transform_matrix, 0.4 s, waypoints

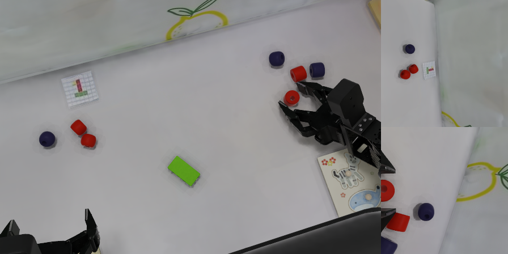R 349 -234 21, 71 41 -57, 50 -87 0, 47. L 250 230 174, 79 -11 -60, -14 -99 0, 107. Camera 179 27 928, 18 -5 -98, -28 -96 0
right matrix: 0.494 0.496 0.714 0.349 0.280 -0.869 0.409 -0.234 0.823 -0.002 -0.568 0.021; gripper: 0.047
left matrix: 0.593 -0.140 0.793 0.250 -0.084 -0.990 -0.113 0.230 0.801 0.000 -0.598 0.174; gripper: 0.107

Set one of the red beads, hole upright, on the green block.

right matrix: 0.492 0.502 0.711 0.349 0.283 -0.865 0.414 -0.233 0.823 -0.003 -0.568 0.021; gripper: 0.003
